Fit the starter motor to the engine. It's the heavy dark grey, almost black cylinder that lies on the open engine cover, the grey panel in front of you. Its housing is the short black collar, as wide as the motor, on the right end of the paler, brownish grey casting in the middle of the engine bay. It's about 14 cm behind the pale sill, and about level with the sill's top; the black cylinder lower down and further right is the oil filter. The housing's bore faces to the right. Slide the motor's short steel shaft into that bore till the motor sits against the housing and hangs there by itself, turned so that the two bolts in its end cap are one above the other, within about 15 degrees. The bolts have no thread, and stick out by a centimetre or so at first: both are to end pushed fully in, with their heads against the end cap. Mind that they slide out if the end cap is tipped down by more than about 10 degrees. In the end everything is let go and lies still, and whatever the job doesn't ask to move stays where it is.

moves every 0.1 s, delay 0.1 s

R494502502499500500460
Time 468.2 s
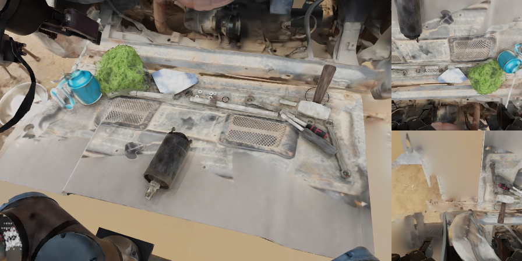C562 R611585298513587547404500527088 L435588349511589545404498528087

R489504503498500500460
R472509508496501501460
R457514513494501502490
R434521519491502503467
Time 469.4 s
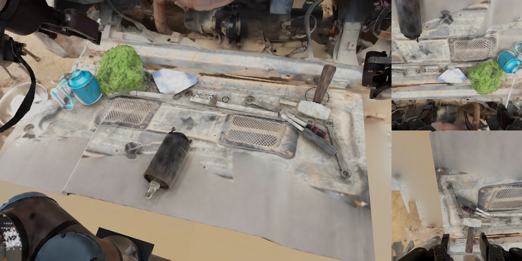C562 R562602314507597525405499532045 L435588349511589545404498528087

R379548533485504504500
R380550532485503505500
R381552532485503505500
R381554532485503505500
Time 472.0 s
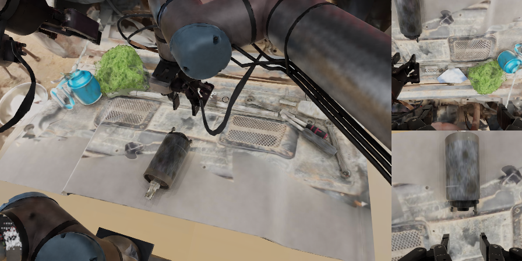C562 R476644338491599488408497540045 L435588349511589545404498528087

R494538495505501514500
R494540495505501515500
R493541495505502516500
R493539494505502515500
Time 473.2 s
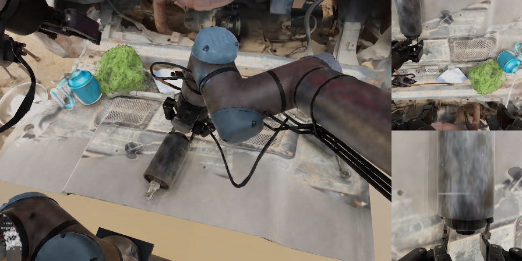C562 R471663333466594498414470541045 L435588349511589545404498528087

R499497493
R498497491
R497497489
R496497488
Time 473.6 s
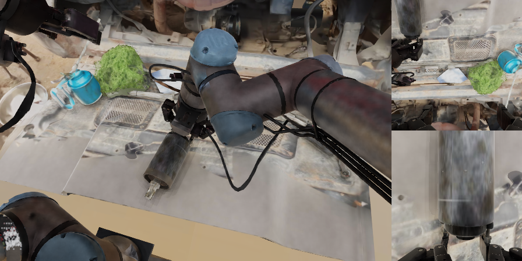C562 R470662331466594498414470541045 L435588349511589545404498528087

R495498487
R496498490
R497499493
R499499495
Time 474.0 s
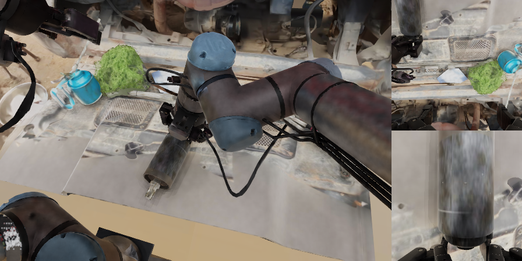C562 R469661329466594498414470541045 L435588349511589545404498528087

R499500496
R500500497
R500500498
R500500498
R500500498
R501500501500500499540
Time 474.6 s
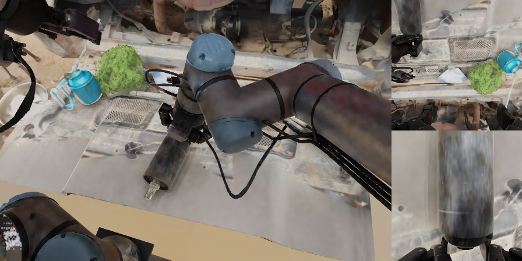C562 R469661328466594498414470541045 L435588349511589545404498528087

R503499504500500498540
R504498504501500495540
R504496504502500491540
R504495502503500488533
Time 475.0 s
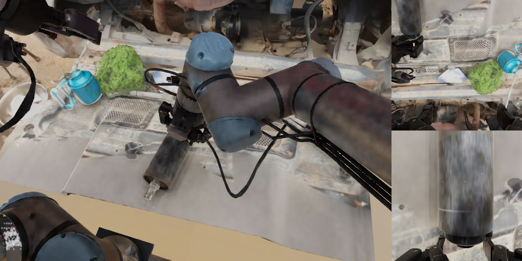C562 R470661329468595499413472540069 L435588349511589545404498528087

R503494501503500487518
R503493499504500486500
R503492499504500485500
R499492490506501483500
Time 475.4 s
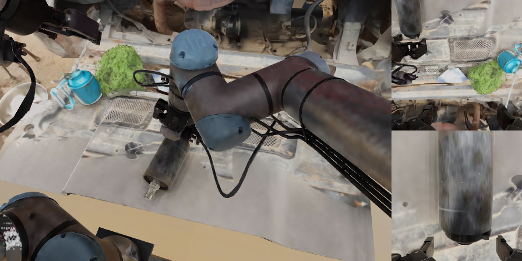C562 R470659329478597501411479540087 L435588349511589545404498528087

R496492482508501482500
R490494470511501481500
R486494460513500481500
R483496456512500484500
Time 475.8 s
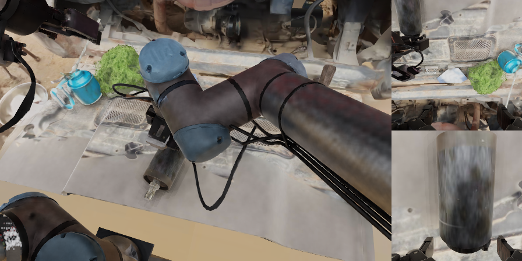C562 R469658325492599507409490539087 L435588349511589545404498528087

R483499453511500487500
R485502459508500491500
R487503465505500495500
R491503476503500497500
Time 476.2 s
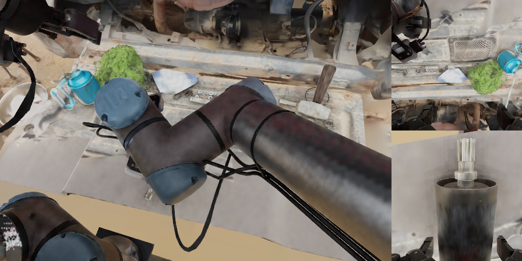C562 R465658314505598517408498539087 L435588349511589545404498528087

R495502485
R498501492
R499500496
R500500498
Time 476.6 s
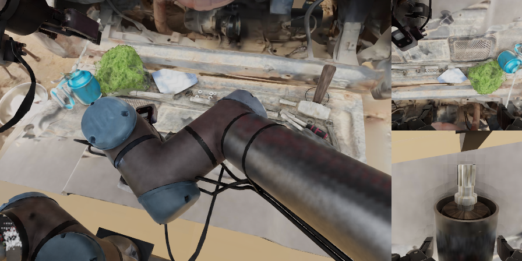C562 R463658311506598518408498539087 L435588349511589545404498528087

hold
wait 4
R501501501
R502501502
R502501502500500500460
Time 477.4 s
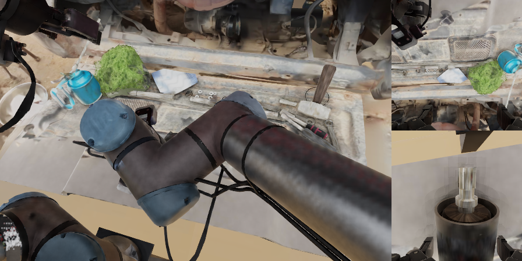C562 R463658310506598518408499539087 L435588349511589545404498528087

R502501502500500500460
R501501501500500500460
hold
R500501501500500500460
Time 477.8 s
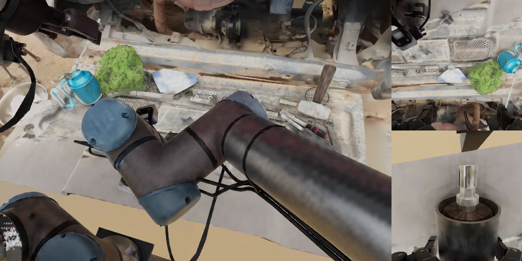C562 R464658310506598518408499538074 L435588349511589545404498528087

R500501500500500500460
R500500500500500500460
R500500500500500500460
hold
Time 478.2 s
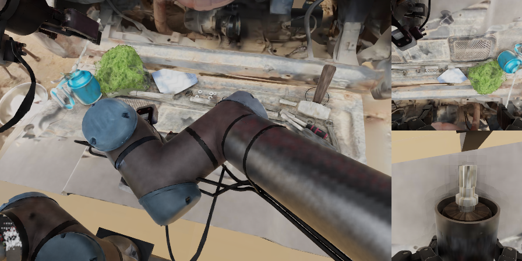C562 R464658310506598518408498538071 L435588349511589545404498528087

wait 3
R500496501502500499490
R500491502504500498490
R502478505511500496490
R502465508516500494490
R509456518522505494490
R516453527524510495490
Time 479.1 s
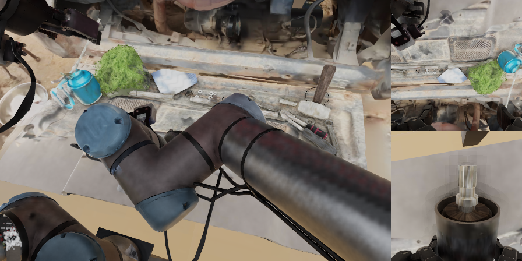C562 R464655311510596525408499539071 L435588349511589545404498528087

R529462541524520499490
R541471552522528503490
R550480561521534507490
R558485568520539510490
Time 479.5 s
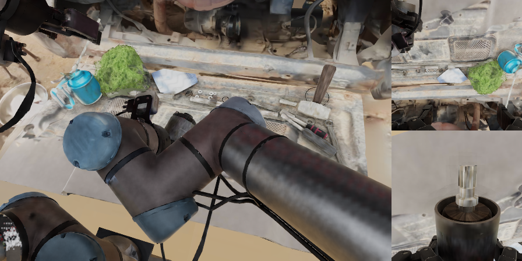C562 R472646322518589542416492553071 L435588349511589545404498528087

R561489570520541511490
R563492572520542511490
R564494572520542511490
R565494573521542510490
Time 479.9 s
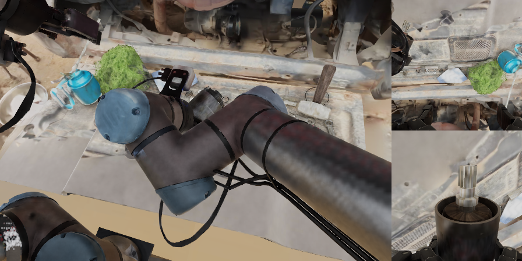C562 R485645336525585548436477573071 L435588349511589545404498528087

R565493574522542508490
R565493574522542507490
R565494574523542506490
R564495574523542505490
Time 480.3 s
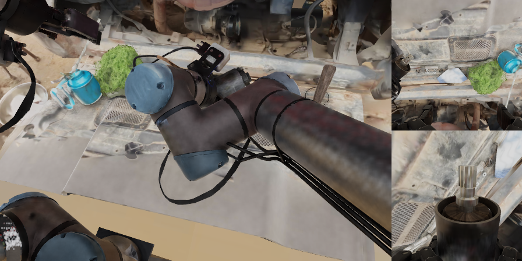C562 R503644355538577551471458586071 L435588349511589545404498528087

R561499576522539505490
R558502578520536504490
R551508582517530505490
R544514585514525506490
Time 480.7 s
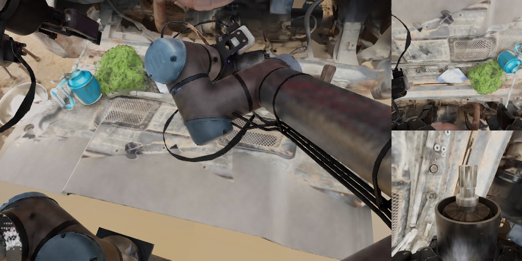C562 R516645371550571549497445583071 L435588349511589545404498528087

R535518582510517506490
R527521578508511506490
R519517563506507505490
R513514550504504504490
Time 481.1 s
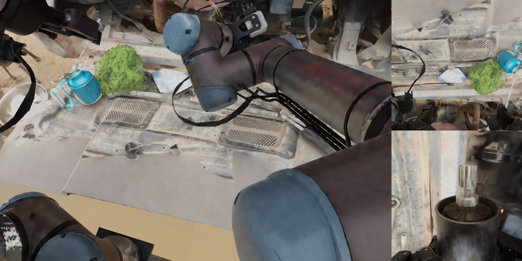C562 R525650390555569546513438577071 L435588349511589545404498528087

R508507533503502503490
R504503520
R502499512
R500497507
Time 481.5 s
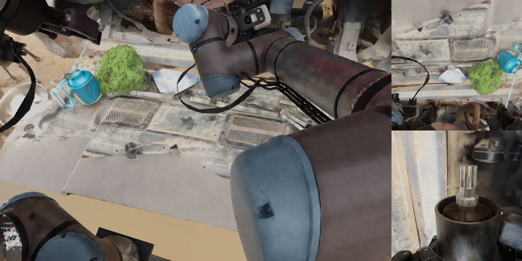C562 R528654399554570546516437576071 L435588349511589545404498528087

R500496504
R500495503
R500495502
R500496502
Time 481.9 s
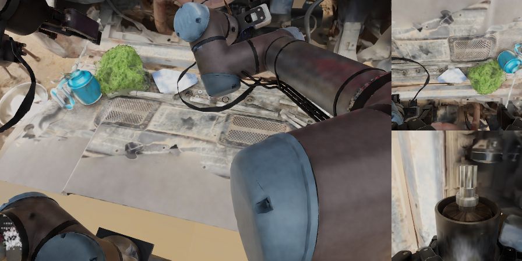C562 R528653400554570547517437575071 L435588349511589545404498528087

R500497501
hold
hold
hold
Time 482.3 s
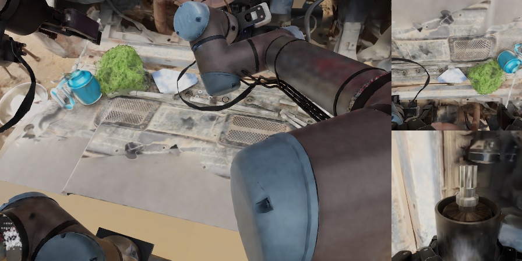C562 R528653401554570547517436575071 L435588349511589545404498528087

hold
R501503505
R503506511501500500490
R506513525503500500490
R509522538504500500490
R511528548505500500490
R512531555505500500490
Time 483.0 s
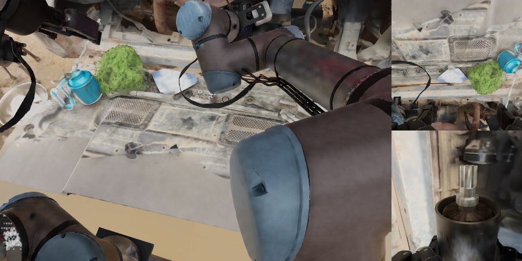C562 R529655407554568549517434573071 L435588349511589545404498528087

R514532555506500500490
R516533553507500501490
R518532546508499501490
R520531540509499501490
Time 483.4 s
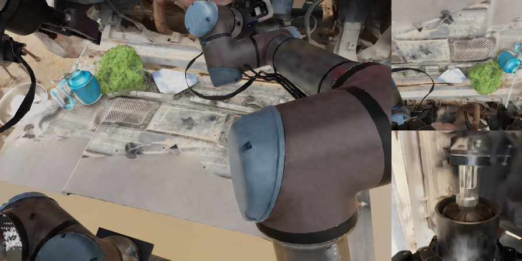C562 R532661419554566552517431570071 L435588349511589545404498528087

R519529533509499501490
R518527528509500500490
R514526525508500500490
R511526522508500500490
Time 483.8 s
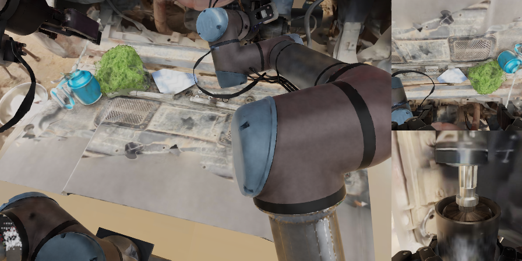C562 R538668428554561558517425564071 L435588349511589545404498528087

R509524520507500500490
R507522517506500500490
R505516512505500500490
R503512508
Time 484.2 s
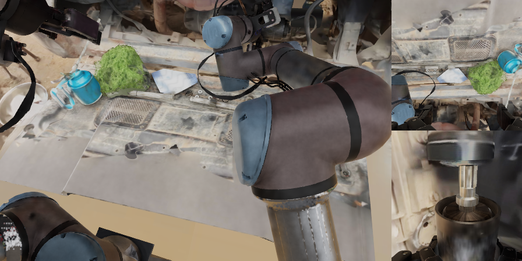C562 R540673432554558561517421560071 L435588349511589545404498528087

R501508504
R500505502
R500504501
R500504501
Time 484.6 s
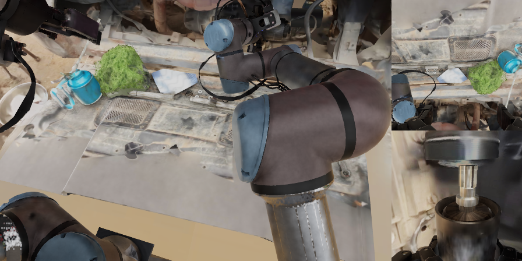C562 R540674434554556563517420558071 L435588349511589545404498528087

R500503500
R500502500
hold
hold
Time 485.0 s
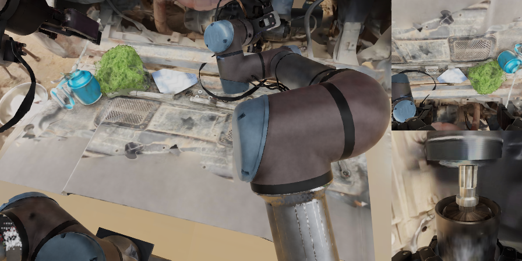C562 R540675434554556563517420558071 L435588349511589545404498528087

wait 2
R499500499
R499500499499501499490
R496500499
R494500500
R492500501
R490501502
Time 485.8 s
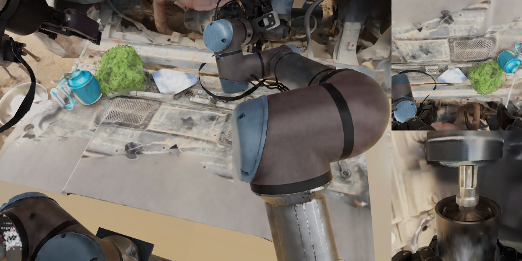C562 R540675434554557562517420558071 L435588349511589545404498528087

R491500502
R491500502
R492500502
R492500502
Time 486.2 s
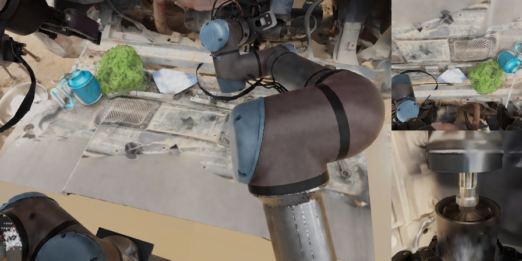C562 R538675434555557562517420558071 L435588349511589545404498528087

R493500502
R493500501
R492500502
R490501502
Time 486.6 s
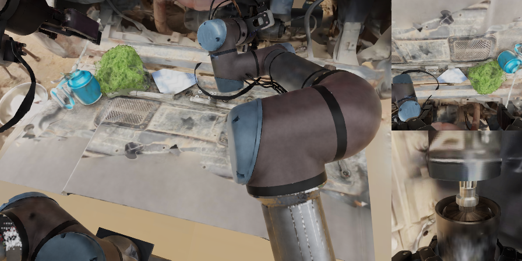C562 R536675435555557562517420558071 L435588349511589545404498528087

R489501502
R488501503
R488501503
R488500503
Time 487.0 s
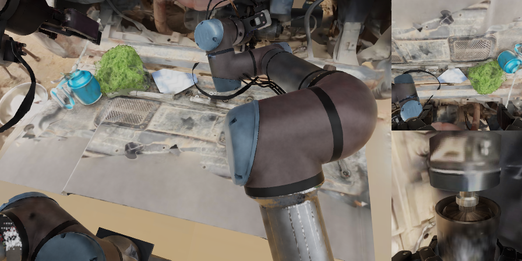C562 R534675435555557562517420558071 L435588349511589545404498528087

R488500503
R488500503
R489500502
R490500502
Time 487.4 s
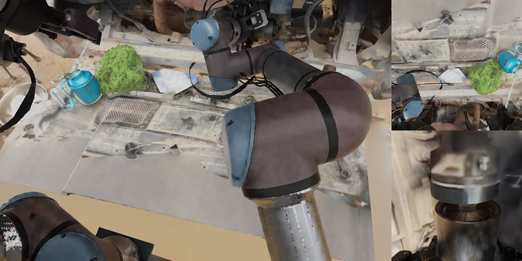C562 R532675436555557562517420558071 L435588349511589545404498528087

R491500502
R492501502
R493501501
R494501501
